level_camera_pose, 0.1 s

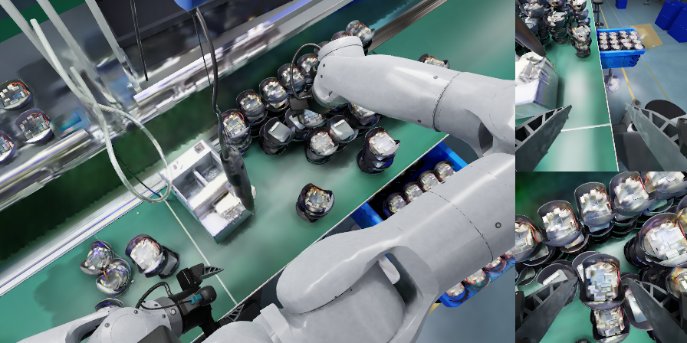R 130 701 473, -7 95 30, 97 0 24, 73. L -67 734 50, 59 71 38, 54 0 -84, 81. Camera 841, -1 92 40, 100 1 0
R533675368493595530597500524073 L483684262559571538554500416081

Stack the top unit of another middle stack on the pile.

R533678368493595530597500524073 L483684262559571538554500416083
